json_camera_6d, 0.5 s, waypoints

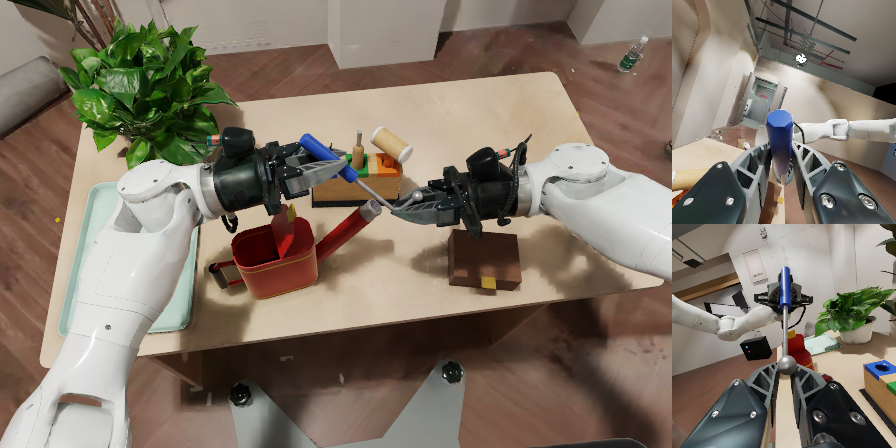R 102 -19 668, -99 16 4, -8 -67 74, 8. L 1 -84 599, 97 -22 -8, 9 66 -75, 18. Camera 817, 0 -48 -88
{"right": {"position": [0.102, -0.019, 0.668], "rotation": [-0.140, -0.728, -0.671, -0.078, -0.667, 0.741], "gripper": 0.008}, "left": {"position": [0.001, -0.084, 0.599], "rotation": [-0.214, -0.722, -0.658, 0.085, 0.657, -0.749], "gripper": 0.018}}

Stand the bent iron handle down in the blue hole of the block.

{"right": {"position": [0.100, -0.021, 0.665], "rotation": [-0.141, -0.728, -0.671, -0.078, -0.667, 0.741], "gripper": 0.016}, "left": {"position": [0.001, -0.084, 0.599], "rotation": [-0.215, -0.723, -0.657, 0.085, 0.656, -0.750], "gripper": 0.000}}
